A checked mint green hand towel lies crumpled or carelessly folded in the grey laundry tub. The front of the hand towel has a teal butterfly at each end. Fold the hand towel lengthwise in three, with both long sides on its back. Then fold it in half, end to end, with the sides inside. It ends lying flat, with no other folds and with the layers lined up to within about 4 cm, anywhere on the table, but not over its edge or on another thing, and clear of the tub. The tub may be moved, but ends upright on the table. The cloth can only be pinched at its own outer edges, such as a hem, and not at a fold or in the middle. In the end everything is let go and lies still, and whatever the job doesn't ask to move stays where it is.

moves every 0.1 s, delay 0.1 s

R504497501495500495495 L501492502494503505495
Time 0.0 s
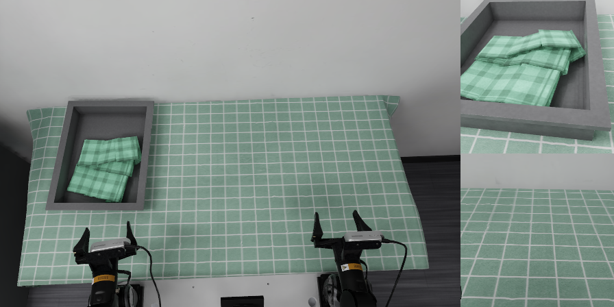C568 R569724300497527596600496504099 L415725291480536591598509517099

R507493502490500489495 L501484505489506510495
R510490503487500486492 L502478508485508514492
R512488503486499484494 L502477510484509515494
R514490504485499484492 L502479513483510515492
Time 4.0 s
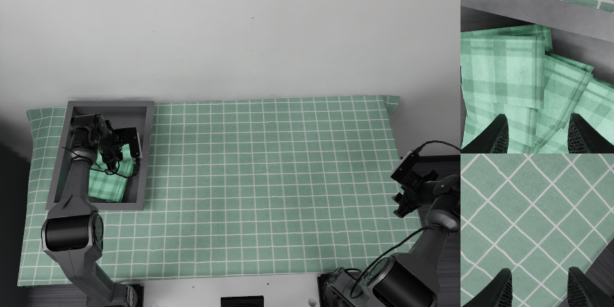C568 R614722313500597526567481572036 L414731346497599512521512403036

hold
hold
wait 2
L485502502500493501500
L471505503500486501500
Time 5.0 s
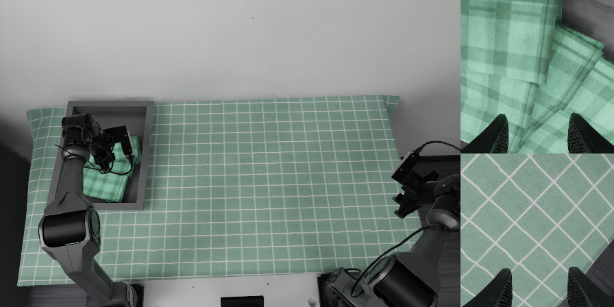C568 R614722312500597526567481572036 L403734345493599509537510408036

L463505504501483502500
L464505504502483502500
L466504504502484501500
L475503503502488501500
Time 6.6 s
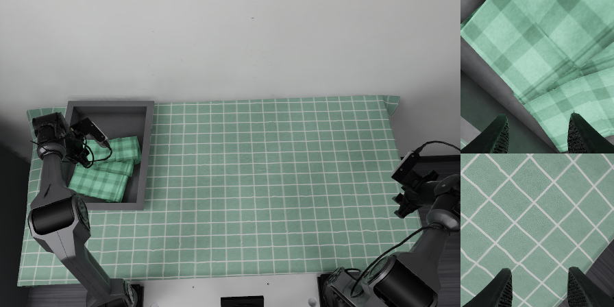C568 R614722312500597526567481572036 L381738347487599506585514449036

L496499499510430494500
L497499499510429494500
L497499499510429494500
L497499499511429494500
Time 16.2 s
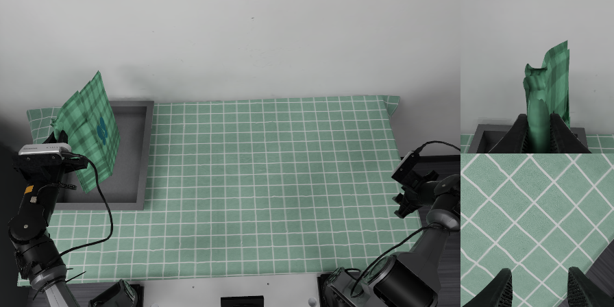C568 R614722312500597525567481572036 L403666332494523597600501506011

hold
hold
hold
hold
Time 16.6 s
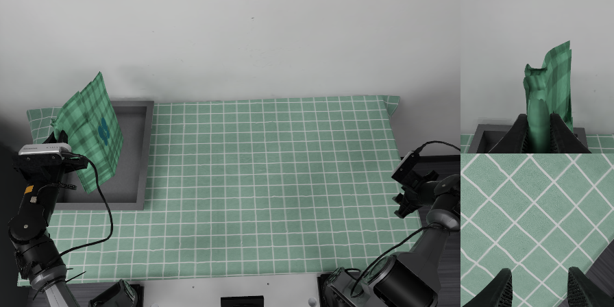C568 R614722312500597525567481572036 L403666332494523597600501506011

hold
hold
hold
hold
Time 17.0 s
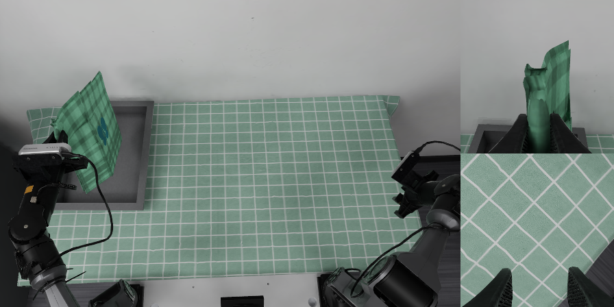C568 R614722312500597525567481572036 L403666332494523597600501506011

hold
hold
hold
hold
hold
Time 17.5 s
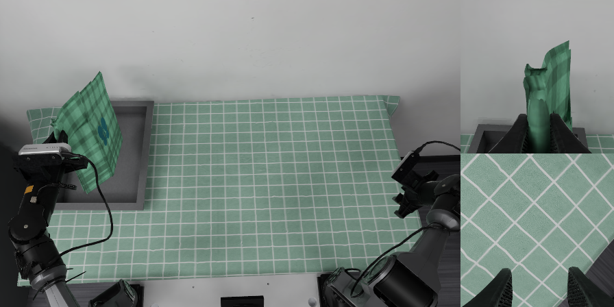C568 R614722312500597525567481572036 L403666332494523597600501506011

hold
hold
hold
hold
hold
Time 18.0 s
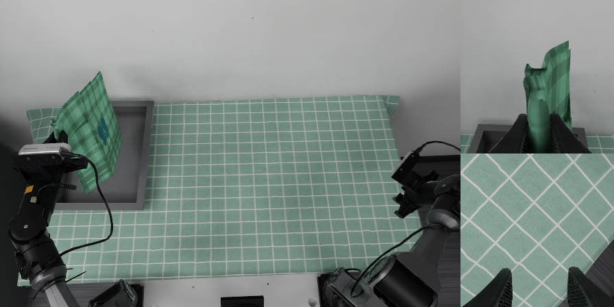C568 R614722312500597525567481572036 L403666332494523597600501506011

hold
L514499494496506502490
L528497489492513504490
L526497490493512504490
L531497487492514506490
L533496486491515507490
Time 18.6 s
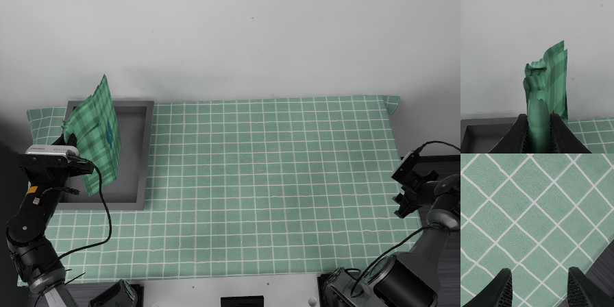C568 R614722312500597525567481572036 L410665329505530595600503494011

L527496489493512506490
L530497488492514506490
L534497486491516507490
L527498489492512506490
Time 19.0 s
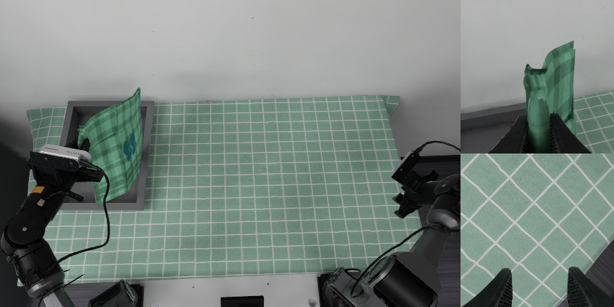C568 R614722312500597525567481572036 L421663325518538591597507478011

L529500487492512508490
L531502486492513510490
L524501489494510508490
L525502486495509511490
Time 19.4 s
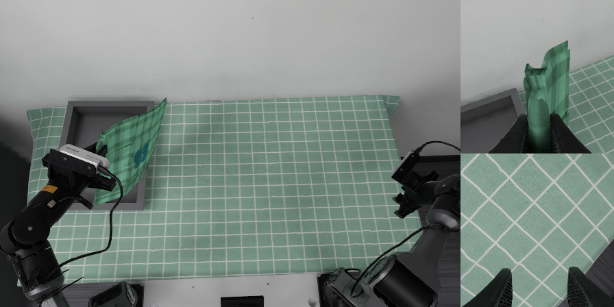C568 R614722312500597525567481572036 L431663321527547584592512463011

L529503483496509515490
L524502486497507513490
L523500485498506515490
L526500485499506517490
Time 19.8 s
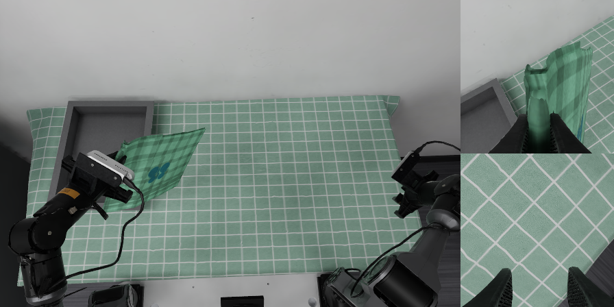C568 R614722312500597525567481572036 L441664316529557577585521452011

L520498488501504514490
L520498490502505514490
L525500489502508515490
L521500492502506512490
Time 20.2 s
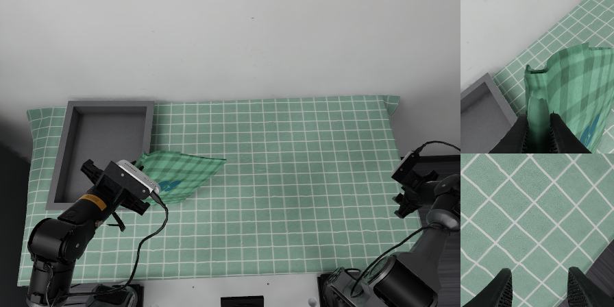C568 R614722312500597525567481572036 L451665310527562573575534443011

L522506495501508512490
L529511496501511513490
L526510498501510511490
L527512500501510511490
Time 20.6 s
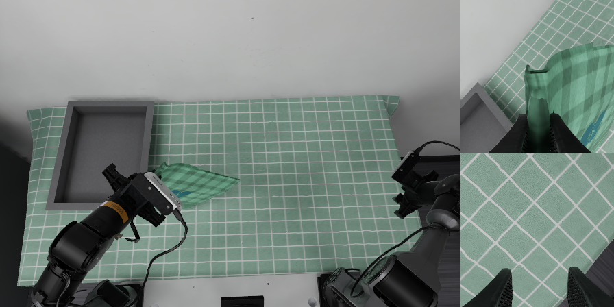C568 R614722312500597525567481572036 L461668308528566569564541435011

L530516502501512512490
L525513502501511511490
L525516509500511512490
L527520515500512513490
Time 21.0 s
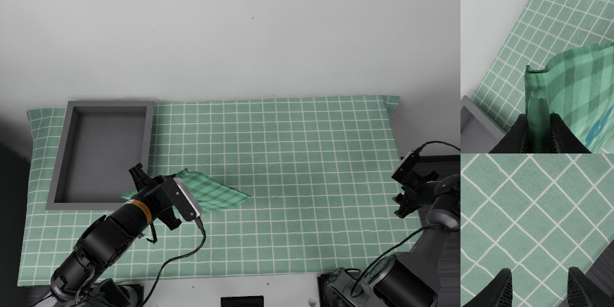C568 R614722312500597525567481572036 L469673308529571564551546427011

L526520516499511512490
L527522519498511511490
L528522523497511511490
L528523526497511511490
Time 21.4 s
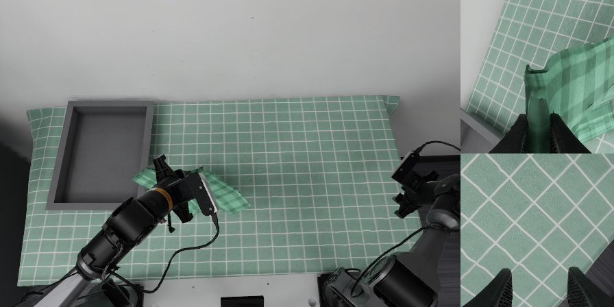C568 R614722312500597525567481572036 L477681313526578557536547419011

L527525528497510510490
L526528528497509509490
L525529527496509508490
L525529527496508507490
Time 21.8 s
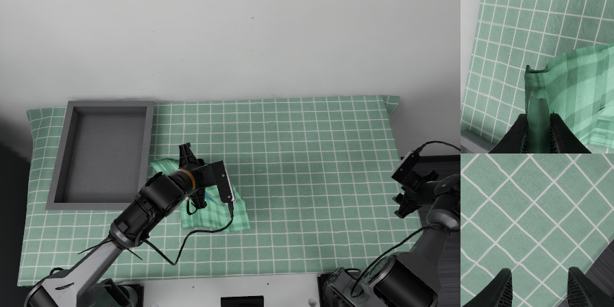C568 R614722312500597525567481572036 L484691321522585549523544413011

L524529527497507506490
L523530527497506505490
L516520520498504503490
L516521520498504503490
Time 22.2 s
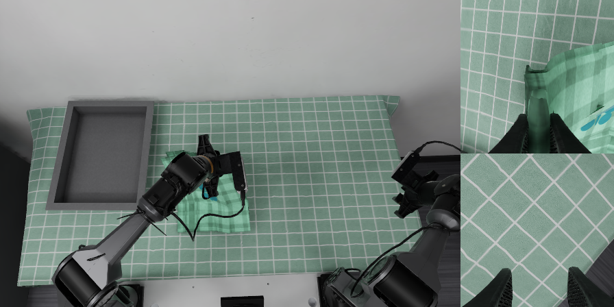C568 R614722312500597525567481572036 L490701329520589541515539409011

L518523521498504503490
L520529524498505504490
L515522518499504503490
L515523519499504503490
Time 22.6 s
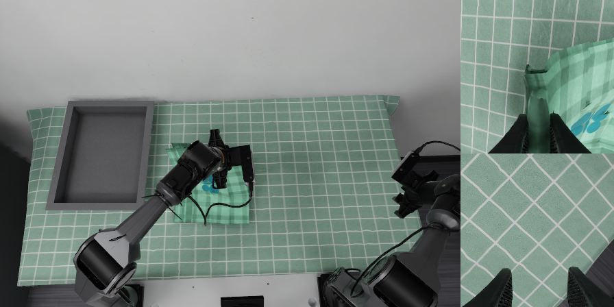C568 R614722312500597525567481572036 L495710334518591537511535407011

L517525521500504503490
L519531524499504503490
L514524518500503503490
L514524518500502503490
